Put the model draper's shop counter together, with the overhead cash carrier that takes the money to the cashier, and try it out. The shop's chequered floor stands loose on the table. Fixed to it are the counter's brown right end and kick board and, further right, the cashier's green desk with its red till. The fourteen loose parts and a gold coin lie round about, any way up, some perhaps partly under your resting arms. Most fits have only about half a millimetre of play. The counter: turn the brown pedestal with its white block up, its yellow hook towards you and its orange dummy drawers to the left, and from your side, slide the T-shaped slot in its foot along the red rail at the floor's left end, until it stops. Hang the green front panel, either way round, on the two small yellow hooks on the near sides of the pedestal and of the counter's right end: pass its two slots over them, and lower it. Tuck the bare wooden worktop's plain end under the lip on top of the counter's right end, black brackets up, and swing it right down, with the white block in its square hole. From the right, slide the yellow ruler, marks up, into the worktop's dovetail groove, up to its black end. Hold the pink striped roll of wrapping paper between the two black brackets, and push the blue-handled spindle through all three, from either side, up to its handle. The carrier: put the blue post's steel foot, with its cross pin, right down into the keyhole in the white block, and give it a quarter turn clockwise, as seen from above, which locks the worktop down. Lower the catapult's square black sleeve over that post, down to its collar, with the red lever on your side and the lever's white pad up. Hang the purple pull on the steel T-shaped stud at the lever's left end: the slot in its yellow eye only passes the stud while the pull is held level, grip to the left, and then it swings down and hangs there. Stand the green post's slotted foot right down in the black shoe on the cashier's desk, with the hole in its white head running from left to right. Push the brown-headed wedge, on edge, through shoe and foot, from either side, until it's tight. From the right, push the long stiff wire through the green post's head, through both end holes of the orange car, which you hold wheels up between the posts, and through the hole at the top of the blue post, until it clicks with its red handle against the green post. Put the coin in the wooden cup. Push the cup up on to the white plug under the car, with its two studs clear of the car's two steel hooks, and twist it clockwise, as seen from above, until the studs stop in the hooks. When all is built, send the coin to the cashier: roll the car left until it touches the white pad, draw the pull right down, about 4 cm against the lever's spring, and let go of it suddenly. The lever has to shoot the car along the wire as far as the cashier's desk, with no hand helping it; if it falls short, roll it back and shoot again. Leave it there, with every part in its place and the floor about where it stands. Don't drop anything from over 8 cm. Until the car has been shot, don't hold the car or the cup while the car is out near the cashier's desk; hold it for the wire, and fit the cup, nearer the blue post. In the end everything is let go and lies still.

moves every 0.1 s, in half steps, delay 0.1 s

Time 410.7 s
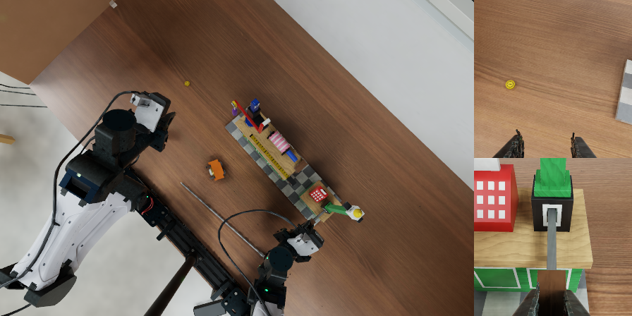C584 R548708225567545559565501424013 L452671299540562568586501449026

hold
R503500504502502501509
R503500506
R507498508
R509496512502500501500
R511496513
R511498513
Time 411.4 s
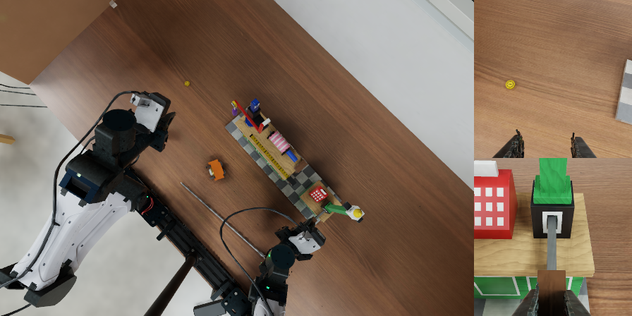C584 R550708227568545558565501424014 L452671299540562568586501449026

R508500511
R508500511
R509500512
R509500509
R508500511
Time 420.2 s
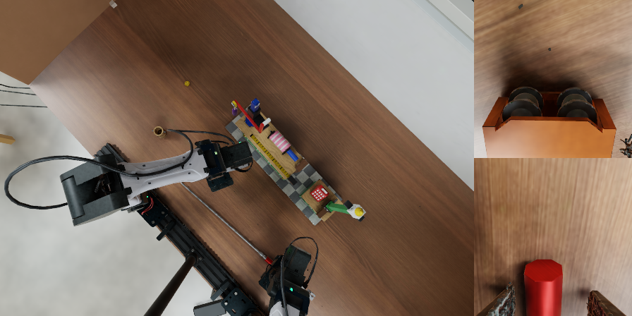C584 R524726190498600498433497426039 L480721266498600500535501406083

R509500505 L480518491497500505500
R508500507 L478516490496500507500
R508500507 L480516491496500507500
R509500505 L480516491497500505500
R507500504 L483512493
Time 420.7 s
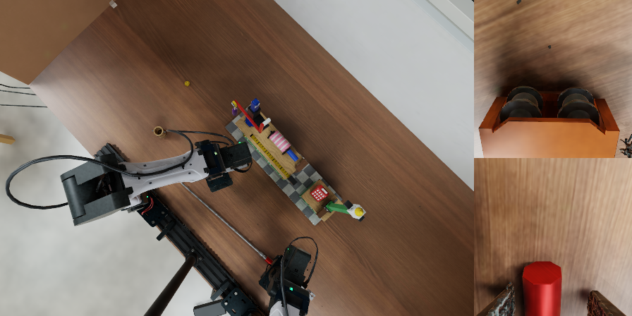C584 R524726190498600498433497426039 L478722266497600499535501406083

R507500504 L491506495
R507500504
R507500504
R507500504
R507500504502500496461 L500500500500500500460
R507500504502500496461 L500500500500500500460
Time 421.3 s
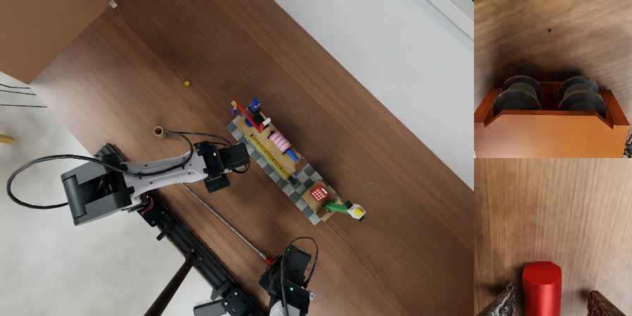C584 R525726191499600499433498426015 L477723266495600499535501406063

R504500500501500498485 L500500500500500500460
R504500500501500498485 L500500500500500500460
R504500502501500498485 L500500500500500500460
R504500500 L500500500500500500460
R503500499
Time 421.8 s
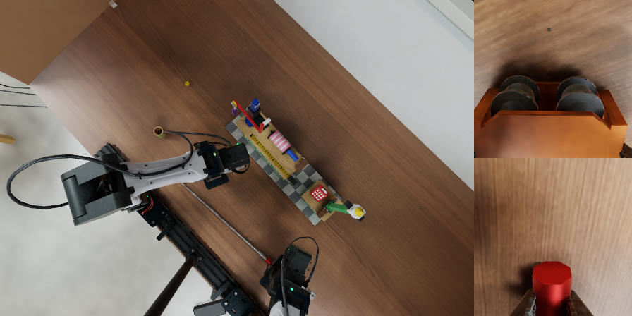C584 R525726191499600499433498426016 L477723265495600499535501406061

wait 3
R499458506502498496490 L509458505502504496490
R495416513504496497490 L516418509505506491490
R519384499506494489490 L540388522518508480490
R546370495512490482490 L569374537530510466490
R546366461514488483490 L589374546547512455490
R540362442517486482490 L600374550559514445490
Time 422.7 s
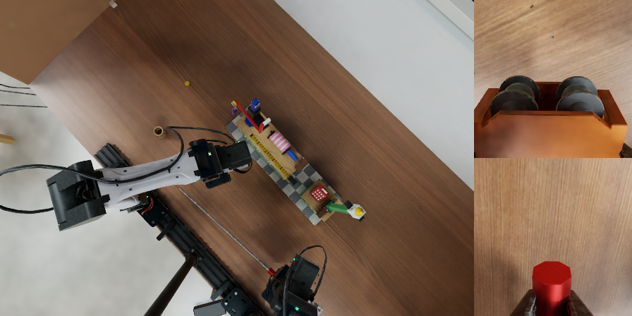C584 R527708183502600496433498426016 L483707268506599508531506405061

R548358453537492474490 L598388542564512444490
R558358468552498467490 L584400534563510446490
R597374489559504454490 L575400525560502444490
R628392508557504445490 L565400519556498442490
R646406508549498442490 L555392512551490439490
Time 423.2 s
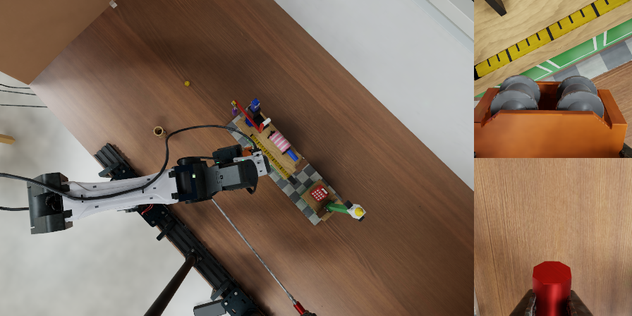C584 R542686172527595516426531441016 L503690271545580538530527408061

R640414501541496445490 L546386504546486436490
R632434487534494450490 L530386500539480432490
R621450481529492454490 L519386499531478430490
R616454467526490455490 L506404497521474432490
R610452460523488453490 L502420496513474434490
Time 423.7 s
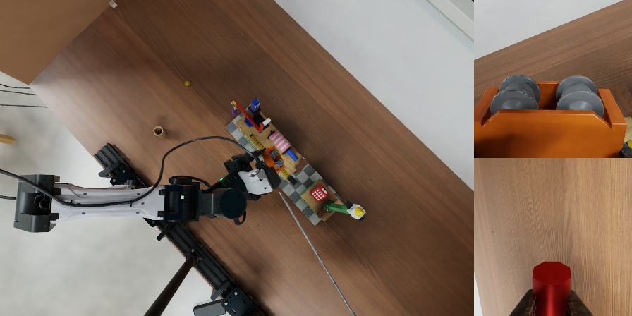C584 R578675161565571527441570460016 L516666268576530558552525418061

R612432449519484449490 L499444518506474438490
R610412443515482442490 L502462542501472439490
R607416437517480443490 L530492550496484461490
R601418434520476447490 L554506552495496479490
R608436451527468458490 L550522545497500494490
